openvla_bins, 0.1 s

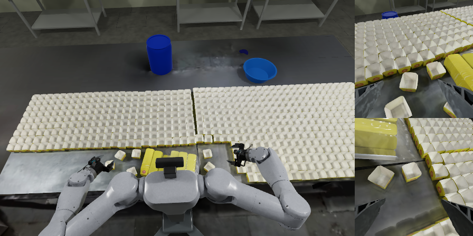R 334 234 1191, -52 11 85, 29 -91 30, 82. L -438 262 1178, 27 -33 91, 94 28 -18, 83. Camera 1304, -2 -55 -84

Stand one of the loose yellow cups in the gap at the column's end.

118 139 134 121 113 91 254 128 128 128 128 128 128 255
